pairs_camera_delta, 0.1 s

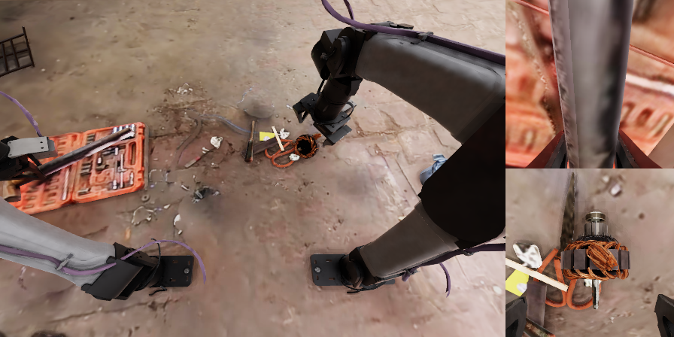R 171 -105 515, -1 36 93, 62 74 -27, 89. L -599 9 514, 1 44 90, 54 75 -38, 30. Camera 554, 0 -38 -92

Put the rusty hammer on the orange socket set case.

R: position x=+3 y=+9 z=+10 rotation rx=-2.3 ry=+0.9 rz=-0.4 grip=+1 | L: position x=+1 y=-8 z=-15 rotation rx=+2.4 ry=+0.2 rz=+0.3 grip=-30
